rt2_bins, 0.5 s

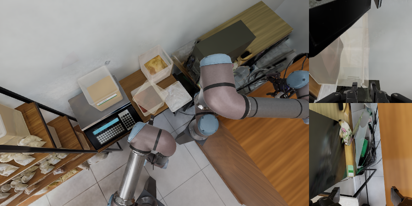R -143 -684 378, 40 -9 -91, -82 41 -40, 88. L 312 -175 153, 37 -93 -1, 1 0 100, 26. Camera 161 5 1268, 17 -23 -96, -80 -60 0

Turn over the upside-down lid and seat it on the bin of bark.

0 128 128 128 128 128 128 0 135 112 128 128 128 128 178
